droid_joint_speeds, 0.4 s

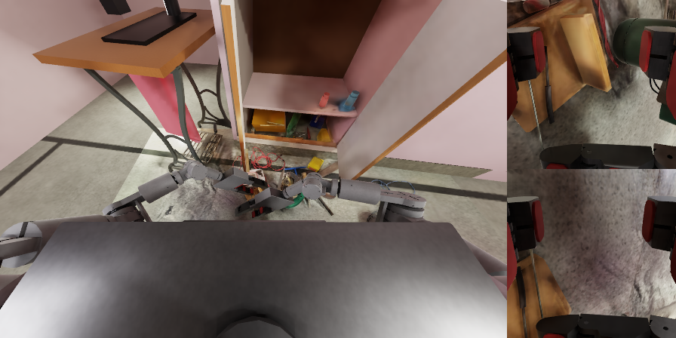R joints 137 -78 1 77 80 -40 48, 366 47 82, -11 65 -75, -4 75 66, 106. L joints -111 -88 143 -70 -48 49 -39, 525 -25 81, 10 -67 -73, -2 -74 68, 106. Torso joints 10. Base. Camera 139 1 931, 54 0 -84, 0 -100 0

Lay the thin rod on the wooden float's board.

[0.00, 0.03, 0.00, 0.09, -0.07, 0.00, 0.08, 0.00, -0.01, 0.00, 0.01, -0.01, 0.01, 0.02, -0.02, 0.00, 0.000, 0.000, 0.000, 0.000]
